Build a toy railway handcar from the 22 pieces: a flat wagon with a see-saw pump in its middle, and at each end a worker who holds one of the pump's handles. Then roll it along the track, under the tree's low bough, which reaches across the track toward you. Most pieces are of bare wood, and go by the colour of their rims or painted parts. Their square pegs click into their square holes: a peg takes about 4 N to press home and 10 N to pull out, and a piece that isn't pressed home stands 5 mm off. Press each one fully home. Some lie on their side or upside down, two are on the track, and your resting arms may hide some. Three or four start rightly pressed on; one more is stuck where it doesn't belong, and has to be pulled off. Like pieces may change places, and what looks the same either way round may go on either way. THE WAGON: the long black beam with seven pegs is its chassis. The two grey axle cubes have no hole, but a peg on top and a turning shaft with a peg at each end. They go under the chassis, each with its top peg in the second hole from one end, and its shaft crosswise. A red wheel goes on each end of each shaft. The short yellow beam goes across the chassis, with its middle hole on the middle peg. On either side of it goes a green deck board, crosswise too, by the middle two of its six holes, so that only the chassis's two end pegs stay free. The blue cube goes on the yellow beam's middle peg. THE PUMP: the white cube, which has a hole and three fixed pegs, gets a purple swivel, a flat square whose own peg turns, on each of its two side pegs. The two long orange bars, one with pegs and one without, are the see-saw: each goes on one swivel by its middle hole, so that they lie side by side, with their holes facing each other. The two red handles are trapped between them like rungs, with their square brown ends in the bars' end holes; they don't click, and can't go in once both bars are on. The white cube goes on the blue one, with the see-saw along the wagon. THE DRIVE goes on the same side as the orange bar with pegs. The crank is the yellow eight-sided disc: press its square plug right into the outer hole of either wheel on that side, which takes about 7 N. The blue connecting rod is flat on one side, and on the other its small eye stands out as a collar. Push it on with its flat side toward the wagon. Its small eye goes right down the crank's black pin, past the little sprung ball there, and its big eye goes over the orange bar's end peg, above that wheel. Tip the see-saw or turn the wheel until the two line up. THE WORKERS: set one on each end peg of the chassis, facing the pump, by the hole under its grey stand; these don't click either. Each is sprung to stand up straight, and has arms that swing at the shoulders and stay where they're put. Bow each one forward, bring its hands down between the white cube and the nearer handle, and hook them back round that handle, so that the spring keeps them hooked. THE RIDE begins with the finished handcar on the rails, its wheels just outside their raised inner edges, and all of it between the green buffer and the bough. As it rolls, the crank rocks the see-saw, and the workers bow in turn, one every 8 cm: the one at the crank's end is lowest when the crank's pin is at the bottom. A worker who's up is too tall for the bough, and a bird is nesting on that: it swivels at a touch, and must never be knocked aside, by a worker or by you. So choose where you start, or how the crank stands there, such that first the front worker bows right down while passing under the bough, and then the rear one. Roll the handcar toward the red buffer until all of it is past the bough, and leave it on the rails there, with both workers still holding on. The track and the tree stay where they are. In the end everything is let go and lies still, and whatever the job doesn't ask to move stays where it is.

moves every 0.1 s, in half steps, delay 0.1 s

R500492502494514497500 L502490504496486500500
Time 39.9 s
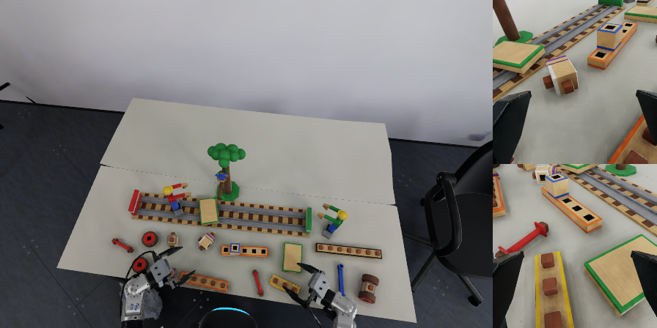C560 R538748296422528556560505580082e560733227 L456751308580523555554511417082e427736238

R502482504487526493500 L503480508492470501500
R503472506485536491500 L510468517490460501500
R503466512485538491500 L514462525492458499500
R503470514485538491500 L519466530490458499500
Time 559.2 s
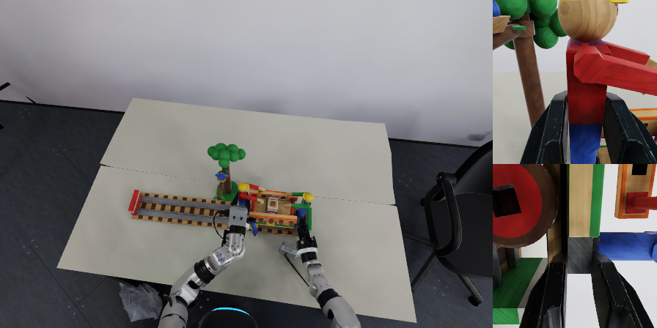C560 R548747340488500599501400500016e565720260 L500718353514498599599502487022e458730283

L502508502
L504506500
L504504500
L504502500
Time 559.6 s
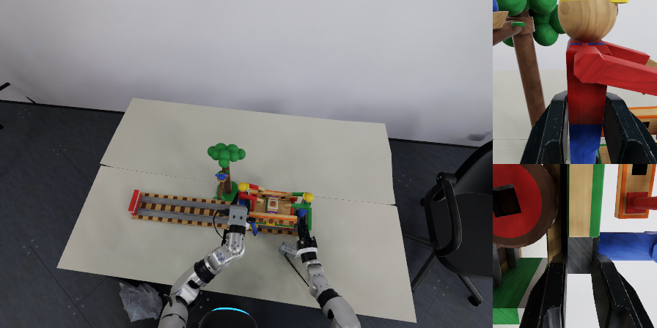C560 R548747340488500599501400500016e565720260 L500719353513499599599502487022e458730283

L502504500
L504504500
L504502500
L504504500
L504502500
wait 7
L500504498
L500506498
L500508498
L500510498
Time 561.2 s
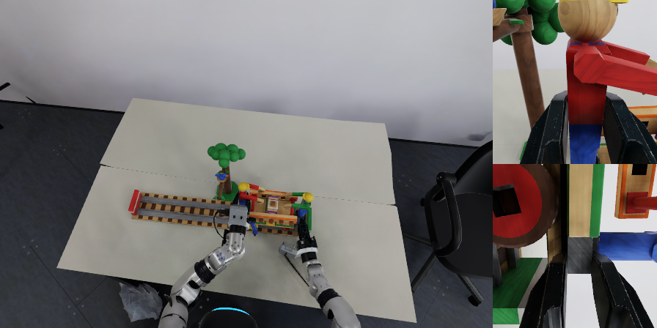C560 R548747340488500599501400500016e565720260 L500719353513499599599501487022e458731283

L500510498
L500508498
L500508498
L500506498
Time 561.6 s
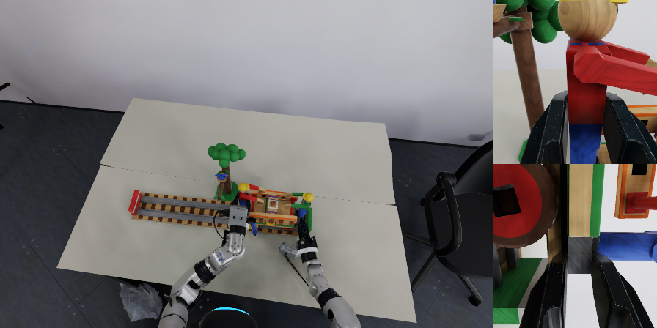C560 R548747340488500599501400500016e565720260 L500720353513498599599501487022e458731282

L498506498
L498506498
L500506498
L500506498
L500506498
L500508498
L500506498
L500506498
L500506498
L500506498
L498506498
L498506498
L498506498
L498506498
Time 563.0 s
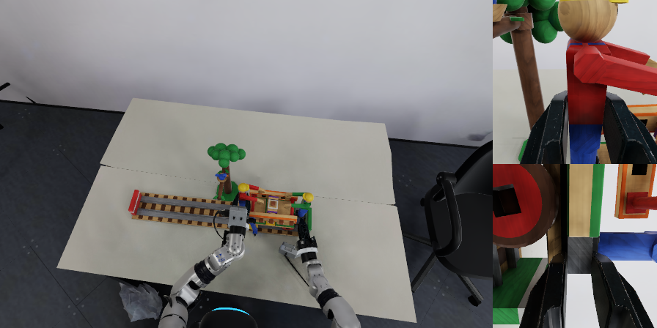C560 R548747340488500599501400500016e565720260 L500720353513498599599500487022e458731282

L498506498
L498506500
L498506500
L498506500
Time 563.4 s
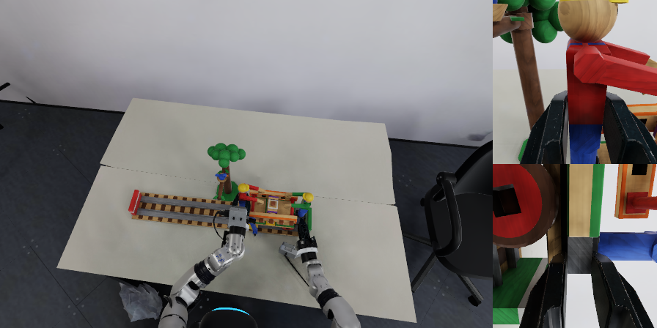C560 R548747340488500599501400500016e565720260 L500720353513498599599501487022e458731282

L498506500
L498506500
L498506500
L498506500
L498504500
L500504500
L500504500
L500504500
L500504500
L500504500
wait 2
L500504500
L500506500
L500508500
L500510500
L500510500
L500510500
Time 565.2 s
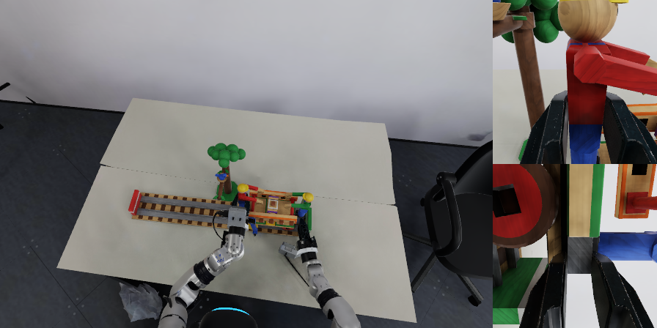C560 R548747340488500599501400500016e565720260 L499720353514497599599500486022e457731282

L498510502
L498510502
L498510502
L498510500
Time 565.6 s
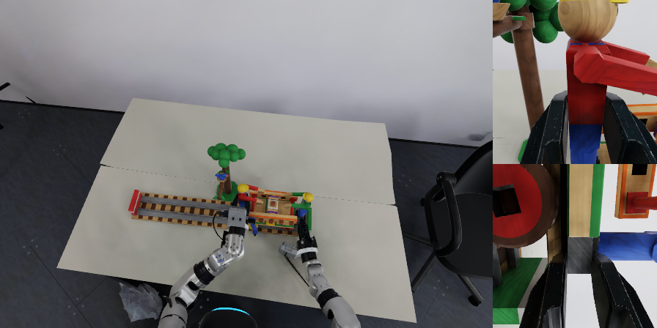C560 R548747340488500599501400500016e565720260 L499720353514497599599500486022e457731282

L498510500
L498510500
L498510500
L498508500
L500508500
L500508500
L500510500
L500506500
L500502500
L498502500
L496502500
L496504500
L500504500
L502506500
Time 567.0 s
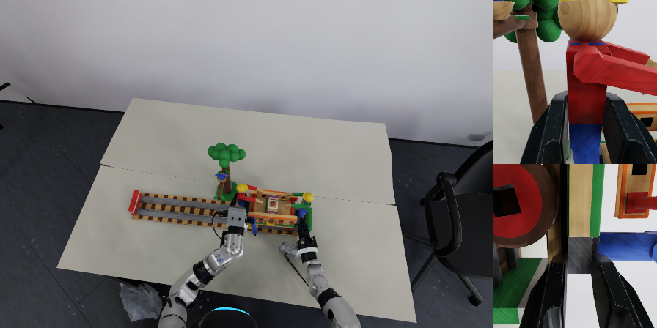C560 R548747340488500599501400500016e565720260 L498720353513498599599502487022e457731282

L502508500
L502508500
L502508500
L502508500
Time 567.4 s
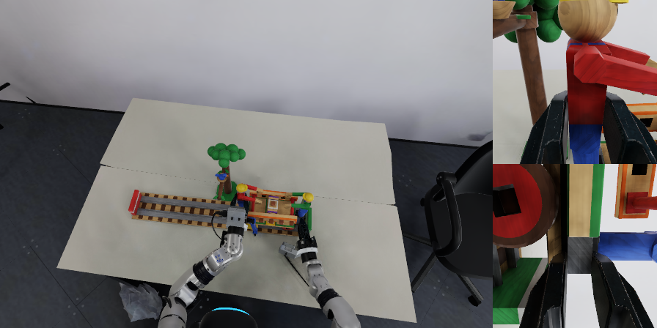C560 R548747340488500599501400500016e565720260 L498720353513497599599500487022e457732282

L502508500
L500508500
L500508500
L502508500
L502506500
L500506500
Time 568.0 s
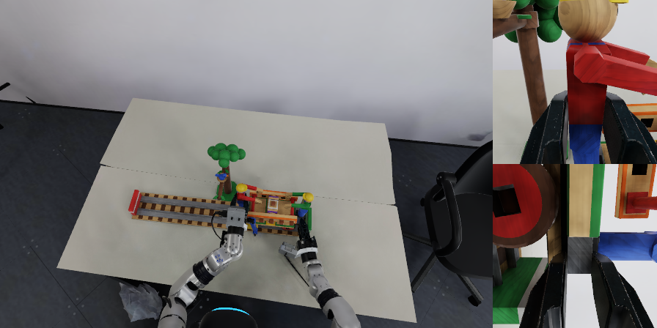C560 R548747340489500599501400500016e565720260 L498720353513497599599500487022e457732282

L502506500
L502506498
L502504498
L502504500
L502504500
L502504498
L502504498
L504502498
L504498498
L504494498
L504492498
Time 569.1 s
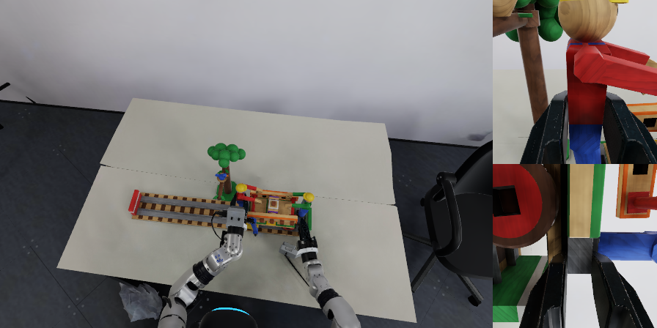C560 R548747340489500599500400500016e565720260 L498720353512497599599501488022e457732282

L506488497
L506486499
L504486500
L504488500
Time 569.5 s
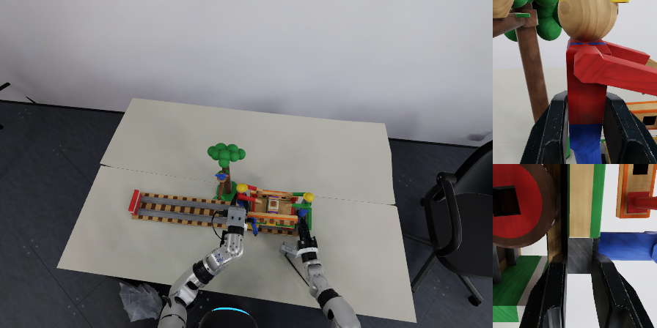C560 R548747340489500599500400500016e565720260 L498720353513499599599502487022e457731282

L504488498
L504488498
L502488498
L504488498
L504488498
L504488500
L502488500
L502488500
L502488500
L504488500
L504488500
L502488500
L500488500
L502484500
L502480500
L502476498
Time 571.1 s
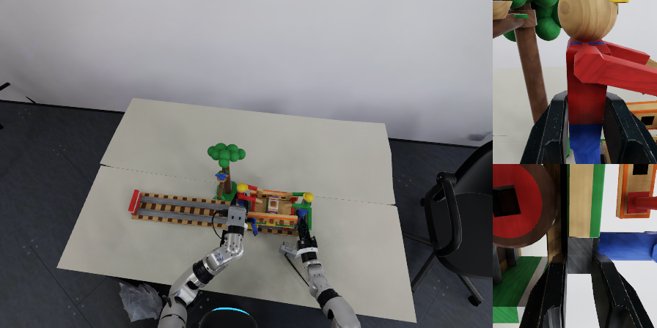C560 R548747340489500599500400500016e565720260 L499720353513500599599502487022e457731282

L500472498
L500474500
L498476500506500495500
L498476502506498495500
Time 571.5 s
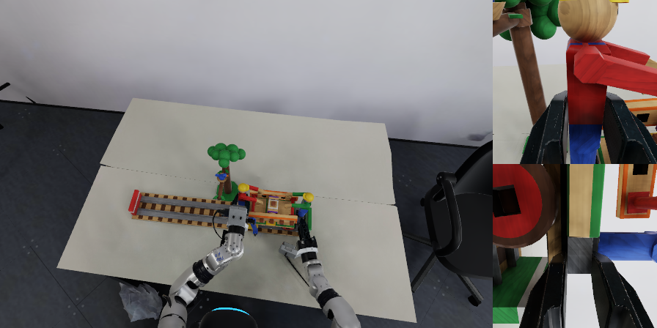C560 R548747340489500599500400500016e565720260 L499720353514502599599503485022e457730283

L498474502508498495500
L496474502508498495500
L498474502508498495500
L498474502508498495500
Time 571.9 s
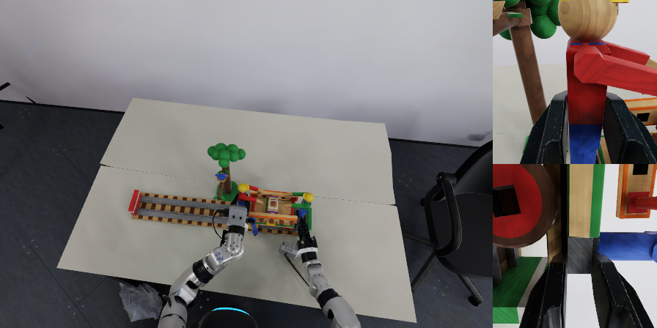C560 R548747340489500599500400500016e565720260 L499720353514503599599503485022e457730283

L498474502508500495500
L498474502508498495500
L498474502508498495500
L496474502508498495500
L498474502508498495500
L498474500508498495500
L498474502508498495500
L498476502508498495500
L498476502508500495500
L498476502508500495500
L498478500508498495500
L496478500508498495500
L496478502508498495500
L498478502508498495500
L498478502508498495500
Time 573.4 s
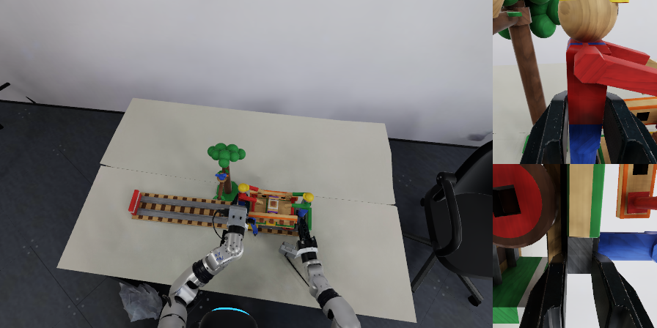C560 R548747340489500599500400500016e565720260 L499720353515503599599503485022e457731283

L498478502508498495500
L498478500508498495500
L498478500508498495500
L498478500508498495500
L500478500508498495500
L500476500508498495500
L498478500508498495500
L498478500508498497500
L498478500508498495500
L500476500508500495500
L500476500508500495500
L500476500508500495500
L498476502510498495500
L498476502512496495500
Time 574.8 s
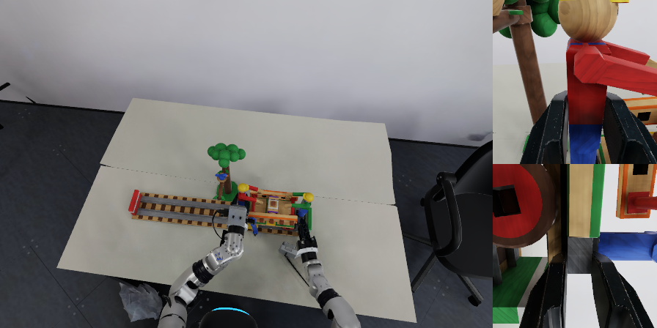C560 R548747340489500599500400500016e565720260 L499721353514503599599502485022e457731283

L498480502512496495500
L498486502510496495500
L498488502508496495500
L498488502508496495500
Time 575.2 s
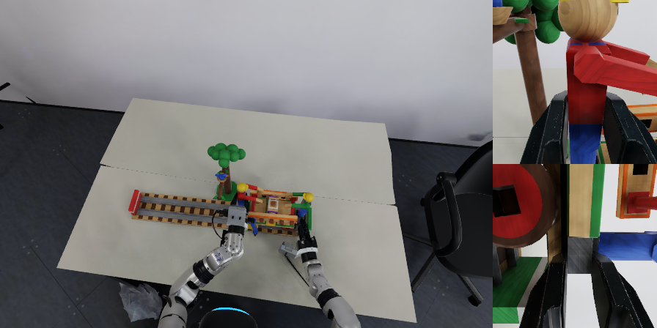C560 R548747340489500599500400500016e565720260 L499719353513499599599501487022e457731283

L498488502508496495500
L498488500506498497500
L498488500
L498488500
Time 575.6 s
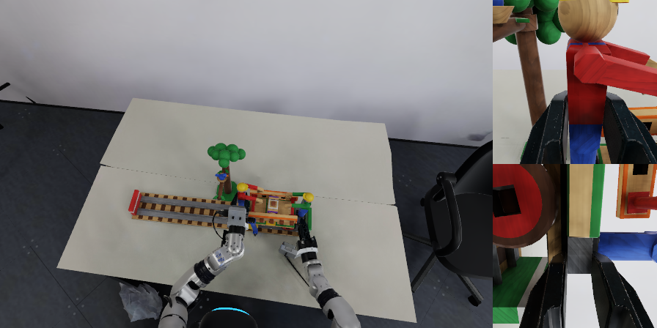C560 R548747340489500599500400500016e565720260 L499719353512498599599500488022e458731282

L500488500
L500488500
L498488500
L500488500
L500488500
L498488500
L498486500
L500486500
L500488500
L498490500
L500492498
L500494498504498498500
L500494498
L498492500502498498500
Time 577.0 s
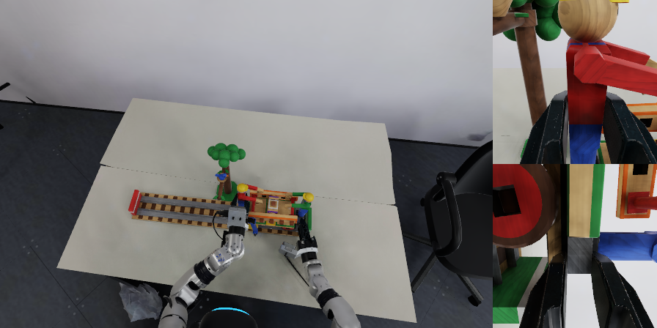C560 R548747340489500599500400500016e565720260 L499720353512498599599500488022e458731282

L498494500
L498494500
L498492500
L498490500
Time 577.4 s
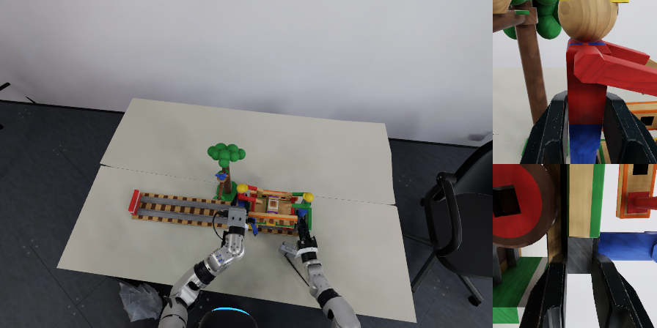C560 R548747340489500599500400500016e565720260 L499721353512499599599501488022e458732282

L500490500
L500490500
L498490500
L498490500
L500490500
L500490500
L498490500
L498490500
L500490500
L500490500
L502492500
L502492500
L504492500
L504492500
L502494500
L500492500
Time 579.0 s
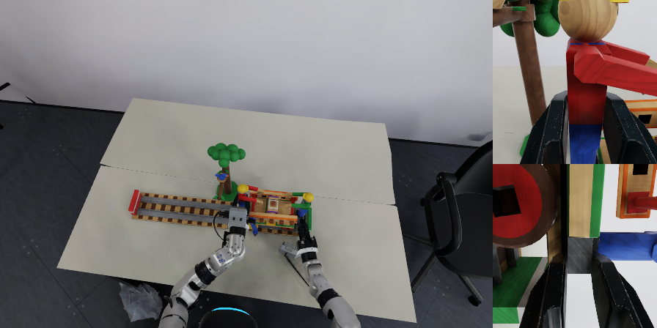C560 R548747340489500599500400500016e565720260 L499721353511499599599500489022e458732282

L500494500
L500496500
hold
L500498500
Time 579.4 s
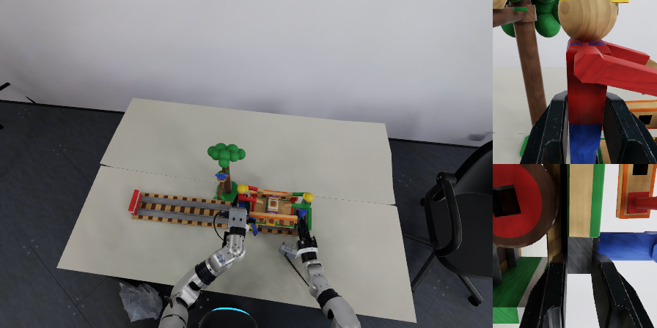C560 R548747340489500599500400500016e565720260 L499721353511498599599500489022e458732282

hold
hold
hold
hold
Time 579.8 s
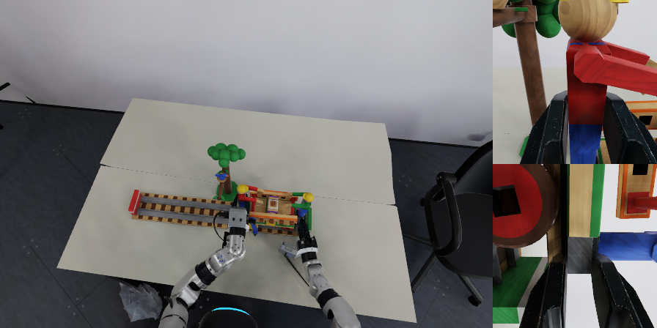C560 R548747340489500599500400500016e565720260 L499721353511498599599500489022e458732282

hold
L500498498
L500500496
hold
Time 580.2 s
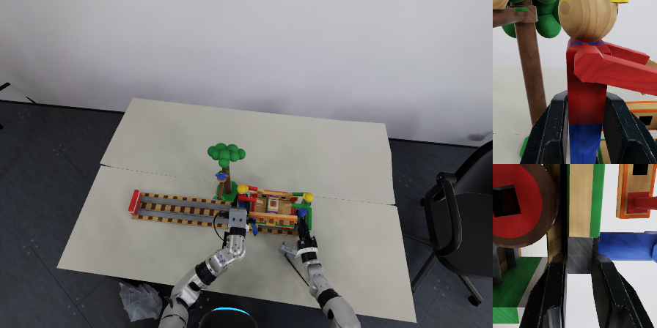C560 R548747340489500599500400500016e565720260 L499721353511497599599499489022e458732281

L502500496
L500496496
L502496496
L502496498
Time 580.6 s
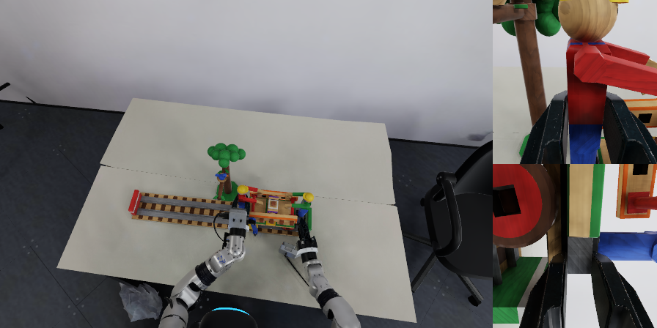C560 R548747340489500599500400500016e565720260 L499722352511498599599499489022e458732281

L502496498
L500496498
L500496498
L502496498
L502496498
L500496498
L500496498
L502496498
L502496498
L502496500
L500496500
L500498500
L500500498
L500502498
L500502500
hold
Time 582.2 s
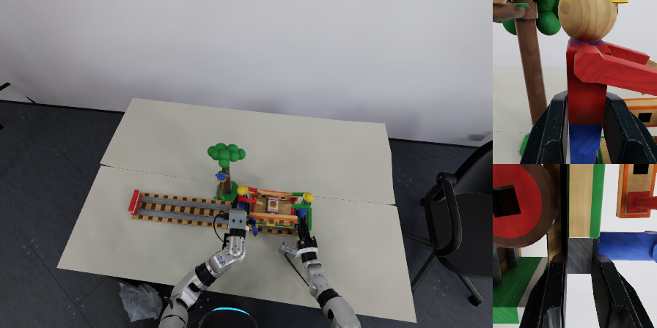C560 R548747340489500599500400500016e565720260 L499722352511497599599499489022e458733281

hold
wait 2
L500500500
hold
L500504500
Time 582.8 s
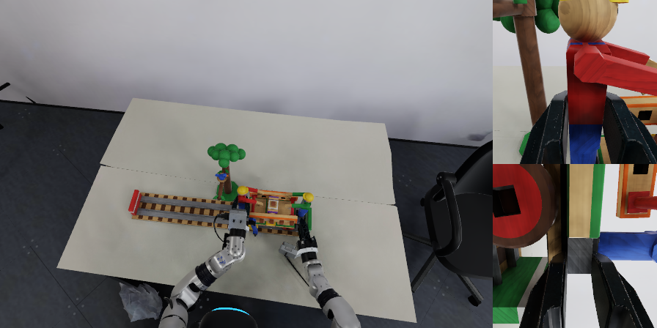C560 R548747340489500599500400500016e565720260 L499723352511498599599500489022e458733281

hold
L500504500
L500504500
hold
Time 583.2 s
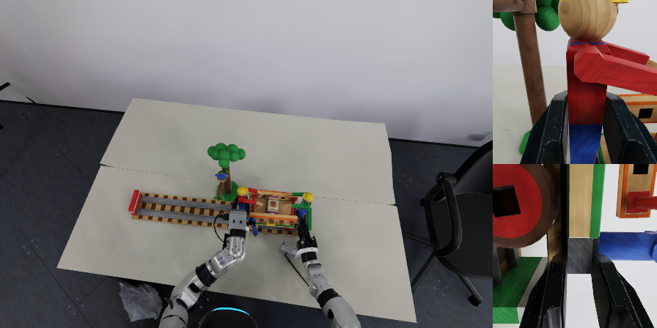C560 R548747340489500599500400500016e565720260 L499724352511497599599499489022e458733280

hold
hold
hold
L500504500500500500519
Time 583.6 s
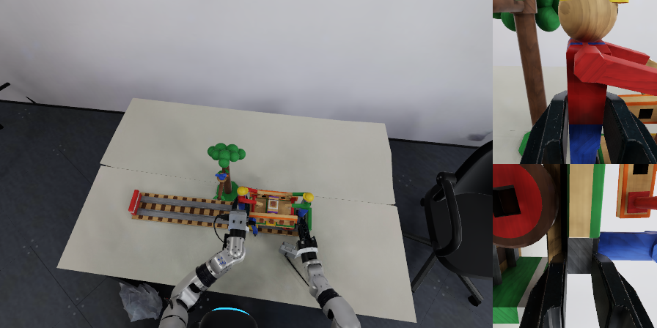C560 R548747340489500599500400500016e565720260 L499724352511497599599499489022e458733280

L500504500500500500519
L500502500498500500513
hold
R500500498500500500514
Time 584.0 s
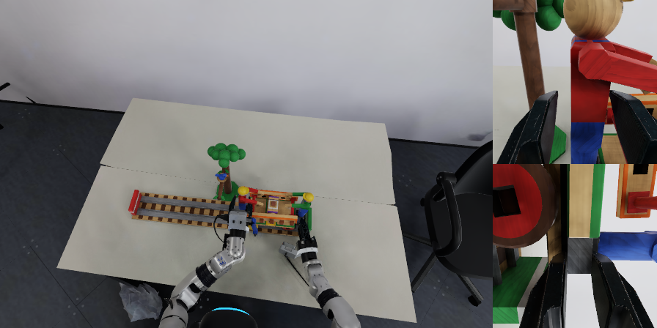C560 R548747340489500599500400500016e565720260 L499724352511497599599499489040e458733280

R500500500500500500513
R500496500502500502507
R498490502
R500490502
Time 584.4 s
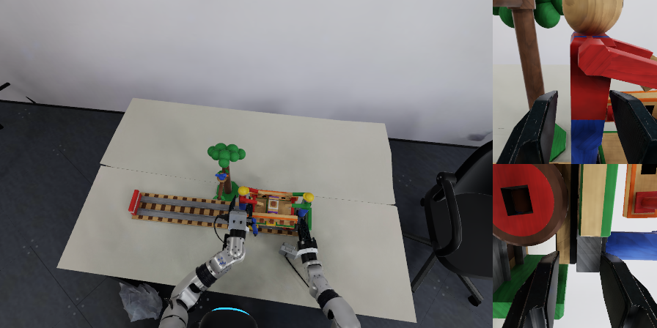C560 R548749339489503599500400503028e565720259 L499724352511498599599500489040e458733280

R500490502
R498490502 L499500486
R498490502 L497500470
R500490502 L498502458
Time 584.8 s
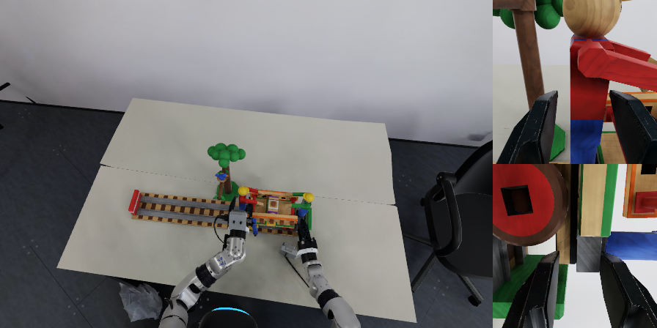C560 R548749339489503599500400503028e565720259 L499724351511498599599499489040e458734280

R500490502 L498504456
R501490488 L496504456
R503490472 L496502456
R504488461 L491510451506504516500
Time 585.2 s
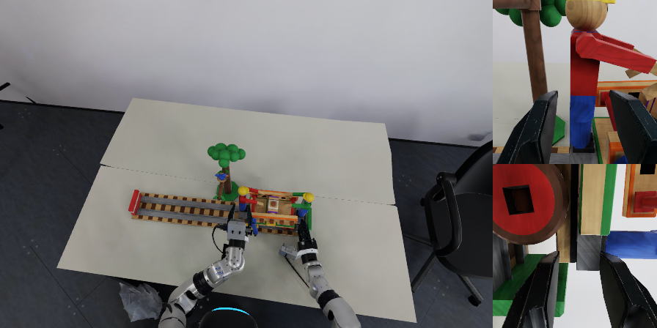C560 R548749337489502599500400502028e566719258 L498724343511497599599498489040e454737276

R504488461 L488520443509506527500
R502486462506500501500 L487524453514508539495
R501472468512498501500 L493522465514510541495
R500470482512500517500 L492524477514508545495
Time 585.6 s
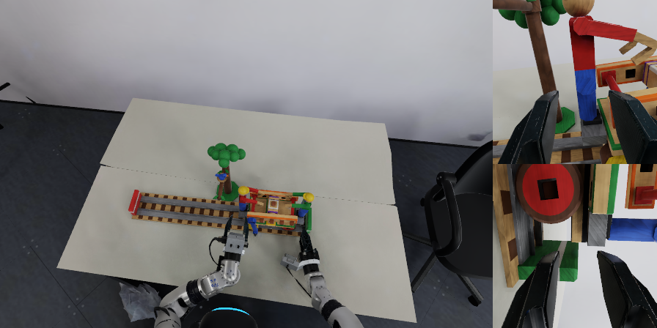C560 R549751329489506599500400506029e568718253 L496727335516493598597517485036e448738273

R498470496509500533500 L492528481512508543500
R496468504508502545500 L494528484512508543500
R501468506509502547500 L493528489512510543500
R503466508509502547500 L493528491512510545500
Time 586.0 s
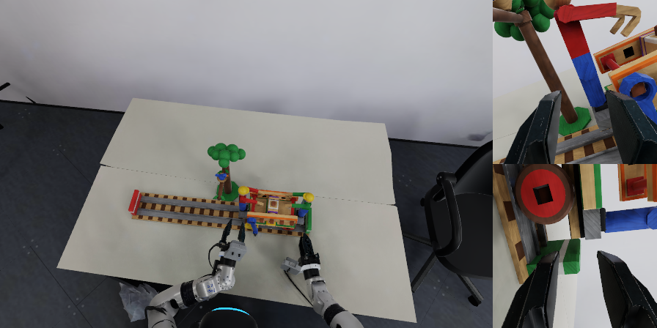C560 R549750327489505599518402507029e569717251 L495730333522491597590539483034e443736273

R501464508509502547500 L493526493514508545500
R501462508509502547500 L495526492514508543500e480490498
R501460506507504548500 L493526495514508543500
R503460506507504548500 L490528499514506545500
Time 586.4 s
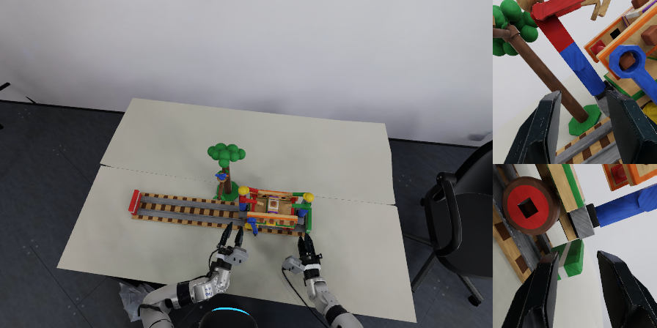C560 R549748327489502599546411507029e569718250 L494734331532489594575564482034e438733274

R500460504507504550500 L490530501513506547500
R503456506507504550500 L492528503513506547500
R505456506507504548500 L490530503513506547500
R502456504507504548500 L490530505514506545500
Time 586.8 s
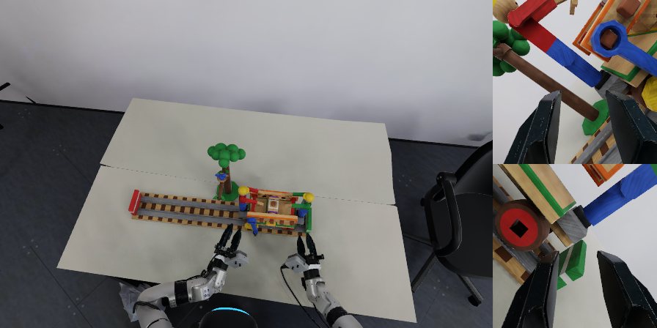C560 R549745327490502600569428508029e570718249 L494738331539491591555582485034e436730276

R506454503507504548500 L490530505514506545500
R506454503507504548500 L491530507514506545500
R506454503507504548500 L491530507515506547500
R506454503507504548500 L491532511515506547500
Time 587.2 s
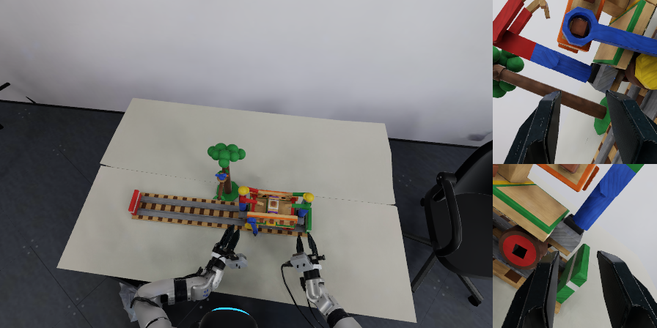C560 R549742326491501600584446508029e570718247 L494741332546493589535593489034e435727278

R506454503505506548500 L491532513515506547500
R506454503505506548500 L494534521514506545500
R506454503505506548500 L497536526514506545500
R506454503505506548500 L496526520509502531500
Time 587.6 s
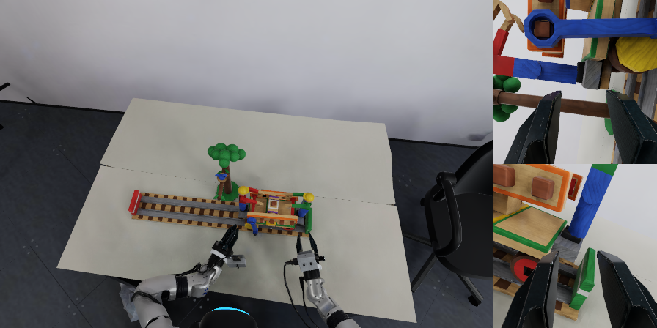C560 R548738326492500600595471508029e570718246 L494746334551498586510599496034e436725280

R508454503504506546500 L495516511504500516500
R508456503504506546500e501502488 L490508505501498506500e497508492
R508456501504506546500e501504488 L493502507e497508492
R506454503505506548500 L493498507
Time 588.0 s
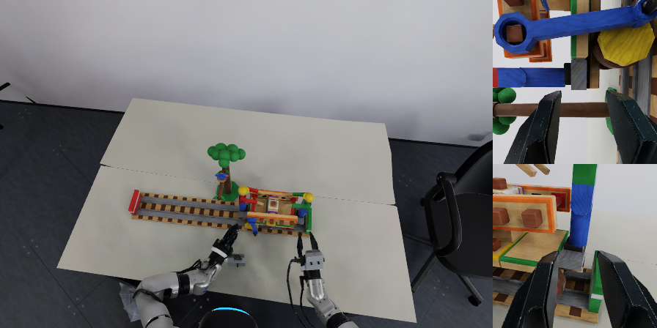C560 R549734325495500600600502505029e570718244 L494749335553502585500600497034e437724281

R504454504504504546500 L493496507
R506456503505504548500 L492500505
R506460503503506548500 L492502505
R506460503502506546500 L492502505
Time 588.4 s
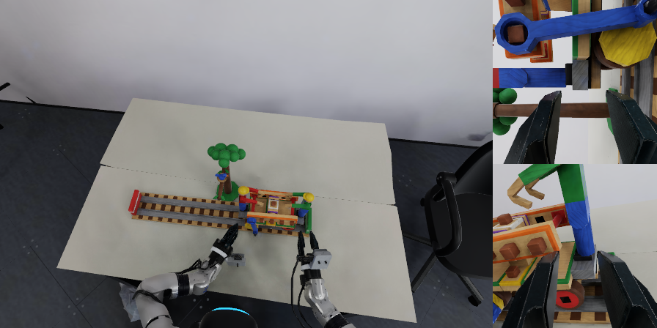C560 R549730325495500600597525505029e570718243 L495748335553502585500600498034e437725281

R506460501502504546500 L492502505
R506462501502504546500 L490502505
R506462503500504546500 L490502505
R506460503500506546500 L494500505
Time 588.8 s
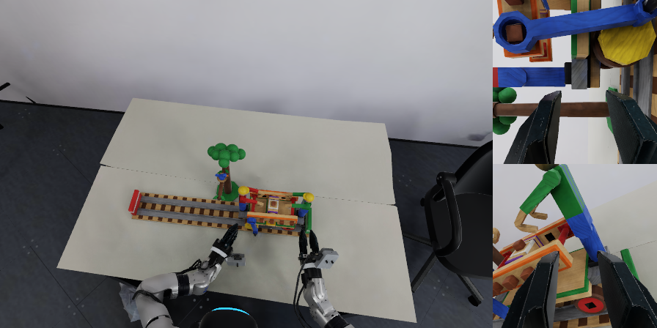C560 R549726325497500600584554503029e570718242 L494748335553502585500600498034e437725281

R504462504500504546500 L494500505
R504462504500504546500 L494500505
R505466506500504546500 L494500505
R505466508500504546500e488530497 L494500505
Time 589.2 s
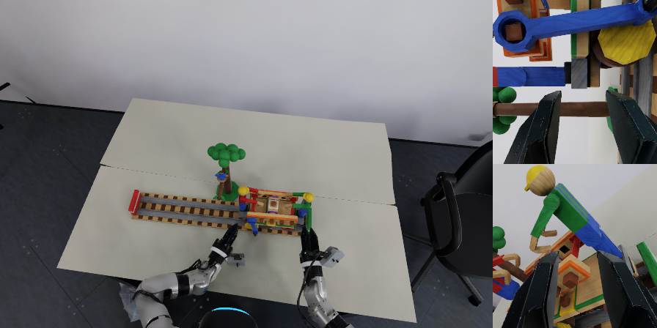C560 R549722325498501600566575500029e570720242 L494748336553501585500600498034e437725281

R503466508500504546500e484538498 L496500502
R503466512500504544500 L496500502
R503464514500502540500 L496500502
R503474510501502526500e461558508
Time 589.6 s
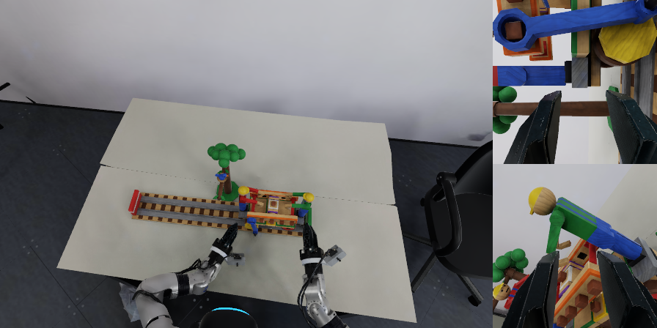C560 R549720327499502600545589499029e567725242 L494748336552501585500600498034e437725281

R507478511500502516500
R507480513499502508500 L496500500
R506484518499502512500
R504488516500502516500
